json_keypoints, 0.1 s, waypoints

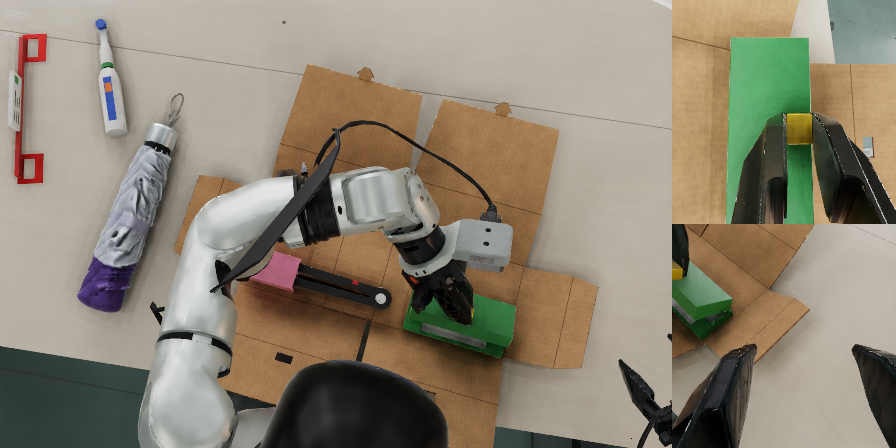R 218 -265 127, 57 58 -58, 71 -70 0, 56. L 210 -81 64, -38 -67 -64, -84 -4 54, 14. Camera 77 26 922, 21 7 -98, 33 -95 0
{"right": {"points": [149.2, -334.3, 197.1, 190.7, -238.5, 126.8, 244.8, -292.0, 127.1]}, "left": {"points": [256.0, -0.7, 140.4, 195.8, -81.5, 73.2, 224.3, -80.2, 54.6]}}

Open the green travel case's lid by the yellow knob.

{"right": {"points": [148.4, -332.5, 197.9, 190.5, -237.6, 126.7, 244.3, -291.6, 127.5]}, "left": {"points": [277.5, 1.1, 133.1, 213.5, -80.0, 71.3, 228.5, -79.3, 58.1]}}
